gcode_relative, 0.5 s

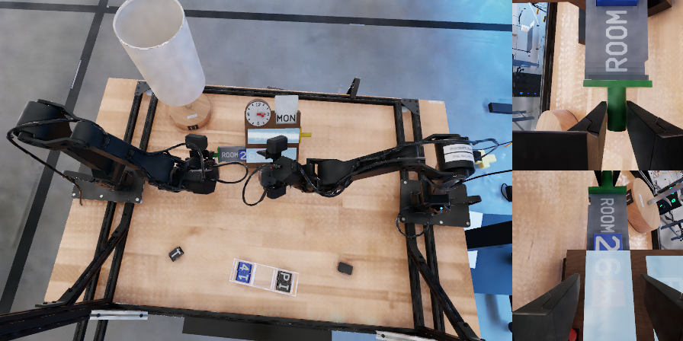R 79 36 98, 48 68 -55, 71 7 70, 45. L 95 190 69, 69 -35 -64, -69 -6 -72, 14. Camera -241 29 905, 34 2 -94, 7 -100 0

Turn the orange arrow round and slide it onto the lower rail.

T1 G91 G1 X0.0 Y0.0 Z0.0 A0.0 B0.0 C0.0 S45.6
T2 G91 G1 X2.5 Y-24.1 Z-0.3 A0.0 B0.0 C0.0 S0.0
